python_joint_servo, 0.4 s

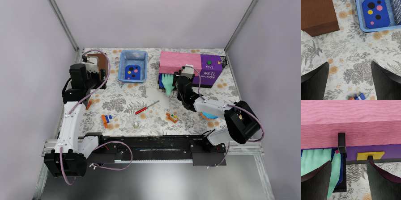R joints 36 82 38 25 43 14, 370 -166 161, 96 -14 -24, -14 -99 0, 56. L joints 1 54 54 -30 8 5, 302 290 241, 86 -13 -50, -15 -99 0, 70. Camera -193 41 940, 47 -2 -88, -1 -100 2
right.servo_j([0.636, 1.428, 0.656, 0.429, 0.746, 0.238])
right.gripper.move(0.056)
left.servo_j([0.017, 0.937, 0.939, -0.525, 0.148, 0.092])
left.gripper.move(0.070)

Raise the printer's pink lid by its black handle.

right.servo_j([0.572, 1.542, 0.730, 0.534, 0.643, 0.170])
right.gripper.move(0.055)
